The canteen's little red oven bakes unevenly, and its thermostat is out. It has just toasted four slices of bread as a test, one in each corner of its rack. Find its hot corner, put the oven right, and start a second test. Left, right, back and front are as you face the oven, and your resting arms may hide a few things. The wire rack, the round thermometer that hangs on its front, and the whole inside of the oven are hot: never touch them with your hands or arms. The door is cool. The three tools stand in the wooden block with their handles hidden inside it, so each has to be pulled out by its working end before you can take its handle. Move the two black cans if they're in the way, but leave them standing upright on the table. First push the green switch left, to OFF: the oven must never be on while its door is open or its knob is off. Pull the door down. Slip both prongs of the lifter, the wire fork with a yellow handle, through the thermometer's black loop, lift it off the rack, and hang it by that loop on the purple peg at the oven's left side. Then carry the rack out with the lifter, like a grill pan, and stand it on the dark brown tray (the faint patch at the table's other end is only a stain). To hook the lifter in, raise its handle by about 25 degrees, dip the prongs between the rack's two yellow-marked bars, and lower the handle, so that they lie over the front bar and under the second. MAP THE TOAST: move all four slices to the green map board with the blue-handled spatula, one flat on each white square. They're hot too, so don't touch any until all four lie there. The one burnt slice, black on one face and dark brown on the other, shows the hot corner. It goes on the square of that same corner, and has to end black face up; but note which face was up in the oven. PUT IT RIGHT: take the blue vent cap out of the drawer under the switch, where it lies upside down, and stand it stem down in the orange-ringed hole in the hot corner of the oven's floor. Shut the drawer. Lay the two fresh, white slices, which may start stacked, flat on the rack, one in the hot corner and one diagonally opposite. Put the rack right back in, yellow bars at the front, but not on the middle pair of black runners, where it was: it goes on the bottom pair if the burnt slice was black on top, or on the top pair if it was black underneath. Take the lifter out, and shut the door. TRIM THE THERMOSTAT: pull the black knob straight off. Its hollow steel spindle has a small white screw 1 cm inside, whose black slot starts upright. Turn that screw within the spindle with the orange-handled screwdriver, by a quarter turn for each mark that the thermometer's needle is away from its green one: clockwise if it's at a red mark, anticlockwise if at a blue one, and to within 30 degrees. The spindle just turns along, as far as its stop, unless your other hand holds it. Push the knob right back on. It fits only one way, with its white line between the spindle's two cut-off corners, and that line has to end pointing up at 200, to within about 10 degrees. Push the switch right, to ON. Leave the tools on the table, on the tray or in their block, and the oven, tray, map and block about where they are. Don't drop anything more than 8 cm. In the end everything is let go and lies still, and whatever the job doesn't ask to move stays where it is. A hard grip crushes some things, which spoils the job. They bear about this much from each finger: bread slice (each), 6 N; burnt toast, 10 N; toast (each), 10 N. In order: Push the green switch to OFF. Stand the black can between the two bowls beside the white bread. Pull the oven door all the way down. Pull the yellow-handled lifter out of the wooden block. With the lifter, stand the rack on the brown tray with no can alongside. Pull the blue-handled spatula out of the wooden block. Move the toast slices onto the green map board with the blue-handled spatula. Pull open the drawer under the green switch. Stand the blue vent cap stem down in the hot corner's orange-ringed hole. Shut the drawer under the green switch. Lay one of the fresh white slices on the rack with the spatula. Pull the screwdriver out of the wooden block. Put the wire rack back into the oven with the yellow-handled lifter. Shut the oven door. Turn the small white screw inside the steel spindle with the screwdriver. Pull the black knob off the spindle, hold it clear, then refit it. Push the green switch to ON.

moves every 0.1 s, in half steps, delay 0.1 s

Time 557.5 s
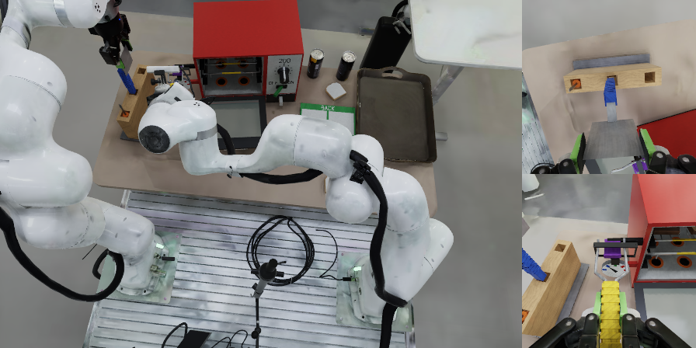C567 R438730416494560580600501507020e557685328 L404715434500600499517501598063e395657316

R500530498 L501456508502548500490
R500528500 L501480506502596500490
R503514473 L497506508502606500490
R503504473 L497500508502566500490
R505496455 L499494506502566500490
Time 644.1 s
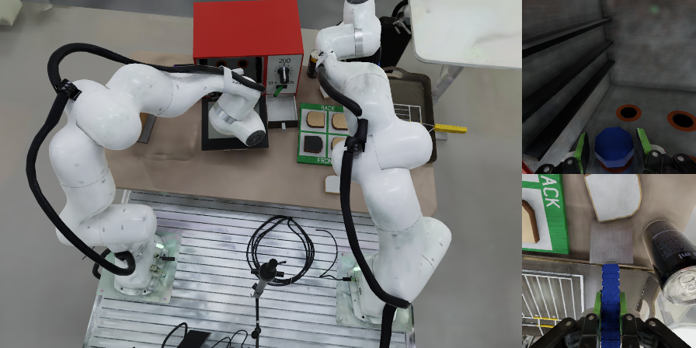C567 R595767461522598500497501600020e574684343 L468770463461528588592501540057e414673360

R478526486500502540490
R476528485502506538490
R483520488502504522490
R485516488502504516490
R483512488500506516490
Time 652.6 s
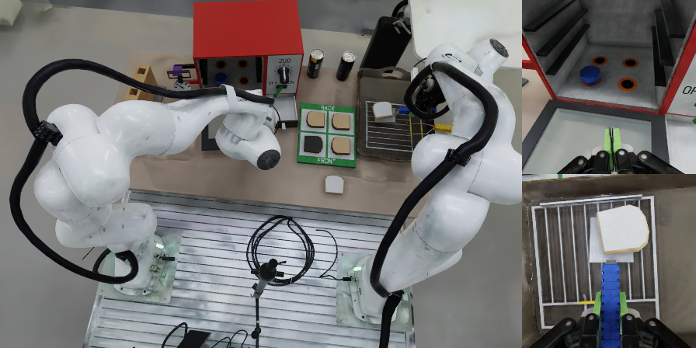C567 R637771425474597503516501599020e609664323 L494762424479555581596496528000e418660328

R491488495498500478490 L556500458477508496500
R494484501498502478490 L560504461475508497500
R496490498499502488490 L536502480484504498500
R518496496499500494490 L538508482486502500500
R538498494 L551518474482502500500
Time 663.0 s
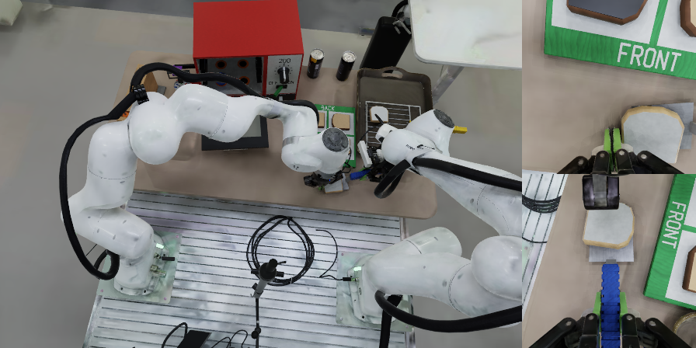C567 R590784369461592491481502598020e626662273 L557791362505600501598495518000e441683359

R506486503496500523490
R535466508497500527490
R547454511496500523490
R554454516497502512490
R557460522498506504490
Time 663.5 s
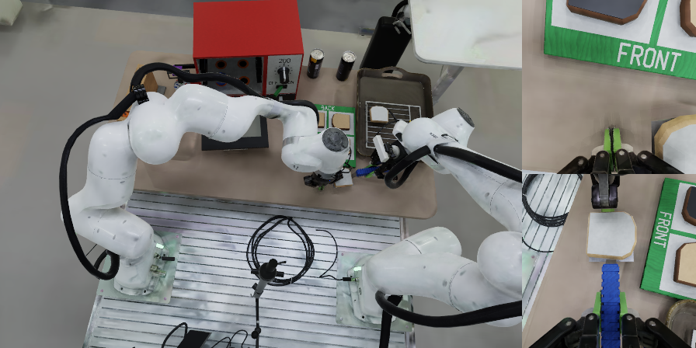C567 R598776371445583490483500599020e628663274 L557791362505600501598495518000e441683359

R555468522498506500490
R558478530498510498490
R560486538500512498490
R559492540500514496490
R557492540500512498490
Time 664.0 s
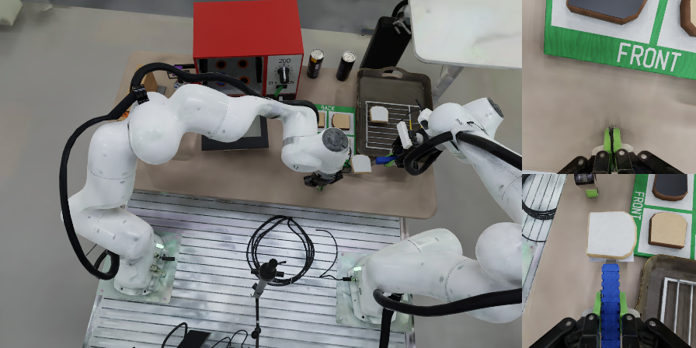C567 R613771379446584496493501600020e627662277 L557791362505600501598495518000e441683359

R559492542500512498490
R557494540500510498490
R555496542500508498490
R555496542500506500490
R557498542498504500490
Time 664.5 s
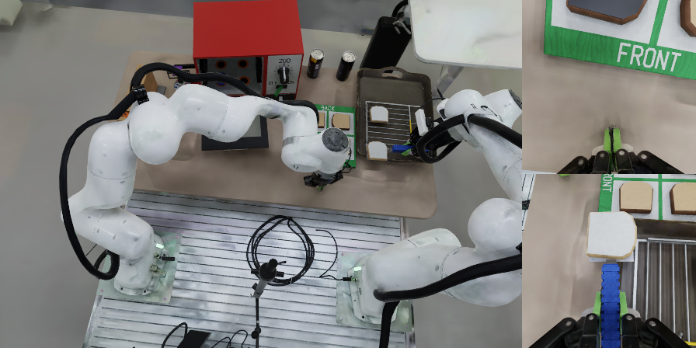C567 R628769389448586501503500600020e625660288 L557791362505600501598495518000e441683359

R557498542498504500490
R557498544500504498490
R557500542
R557500538500502500490
R550502537
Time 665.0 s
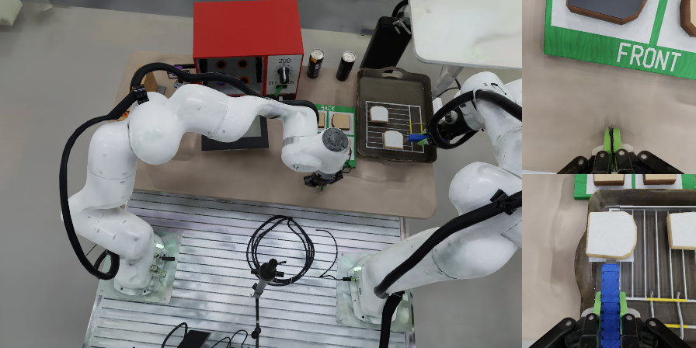C567 R643769399450586503507501600020e620660304 L557791362505600501598495518000e441683359

R542500532500502500490
R533500525
R522498516
R518500514
R514500515
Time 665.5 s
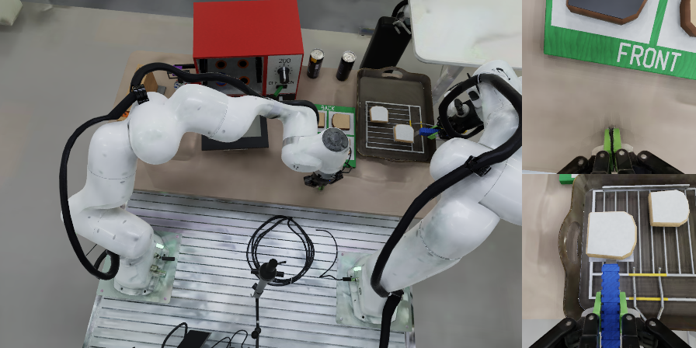C567 R651770404450587503509501600020e616662317 L557791362505600501598495518000e441683359

R516500514
R513500511500502500490
R511500511
R509500511
R511502513
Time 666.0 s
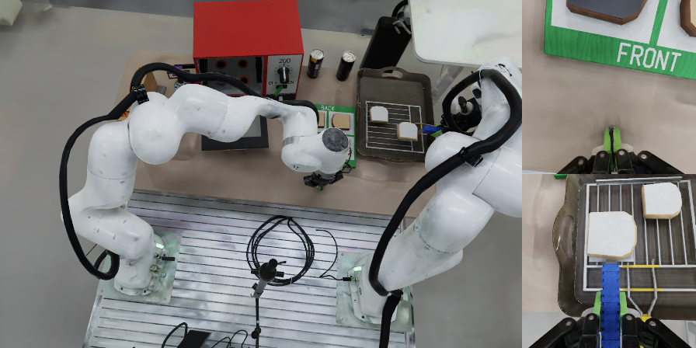C567 R655769406451587504510501599020e615664322 L557791362505600501598495518000e441683359

R507502509
R503500506
R498498504
R498500504
R498500504
hold
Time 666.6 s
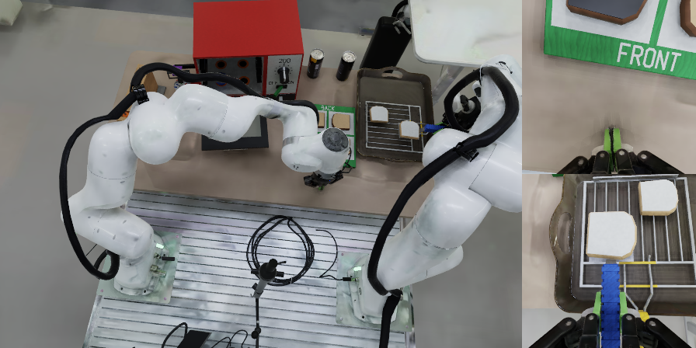C567 R656770407450587504510501600020e614665324 L557791362505600501598495518000e441683359

hold
hold
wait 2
R496502500499500494490 L494472499
R492504501499500488490 L488444499
R488506499498500482490 L471426509500500502536
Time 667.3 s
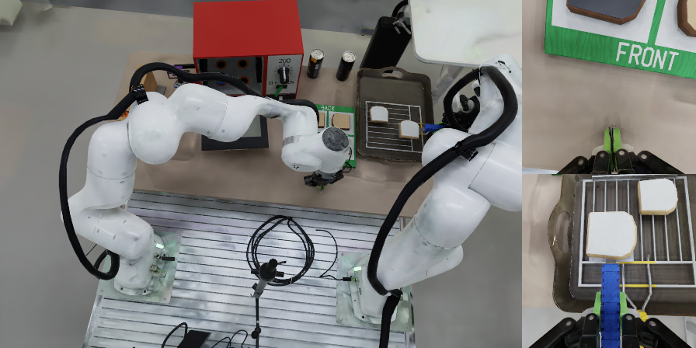C567 R656770408454589503509501600020e614664323 L557786362505600501598495518000e439681358

R487504495500500482490 L462434518500498504536
R491504495500502482490 L460444522500498504533
R494502497499502490490 L475468511500500502524
R492504497499500488490 L471466513500498502514
R494506499498500484490 L464464520498498504505
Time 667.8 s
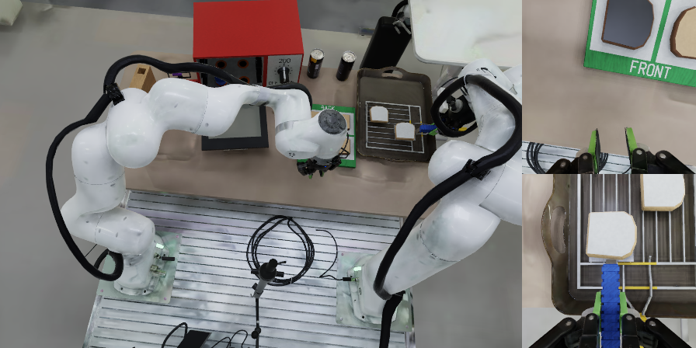C567 R654771408465594502510501600020e615661314 L550773366503600502598497520038e432674353

R486506500500500480490 L454446535500498504500
R490504497499500488490 L470464517e480474468
R496496496498500486490 L471470513500500502500e484476466
R496488500498500482490 L466464522
R488482501500500478490 L456446537500500502500
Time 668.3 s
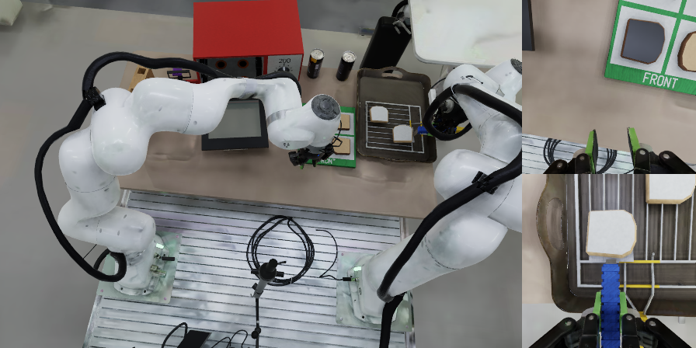C567 R652771408480598501509501600020e617660309 L541762373501600503598499521037e426668347

R492490497500502486490 L468466520
R517498494499502492490 L471472513500502502500
R536500494 L466466522
R546498495500498496490 L454448537502502502500
R524496499 L470466519
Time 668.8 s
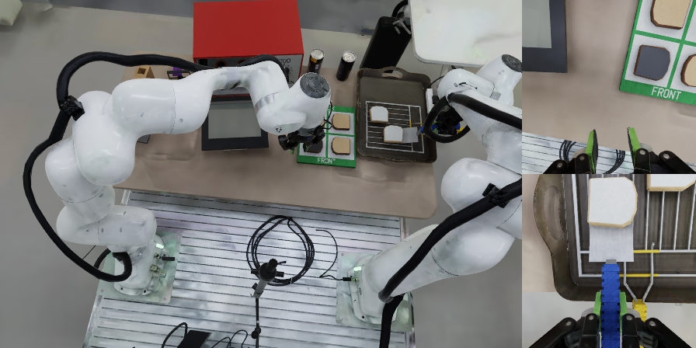C567 R657769407487599500510501599020e618660306 L532751382499600504598500520037e421663338

R522498500 L473472515502504500500
R532500498500500498490 L465468526502506498500e491484439
R544498495 L450452540504508498500
R526498497 L471468515
R515472512501502512490 L462466522502508496500
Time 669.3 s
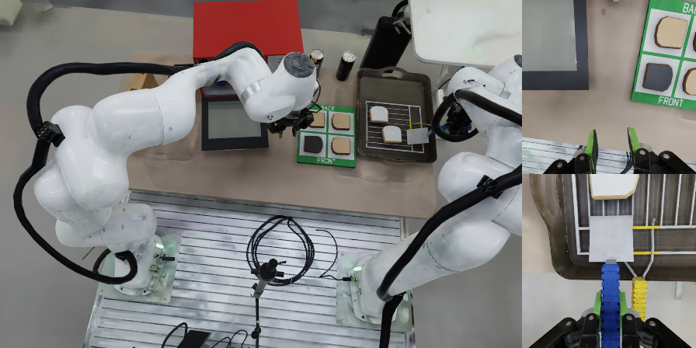C567 R665768406488599501510501599020e617660310 L524742387500600507599499515037e419660324

R517448524502504522490 L443450545503514494500
R505454546502506522490 L429440554505516493500
R478484559502506514490 L447454530505516493500
R460508571501506508490 L455472529503516492500
R479502545500504504490 L467480526503508494500
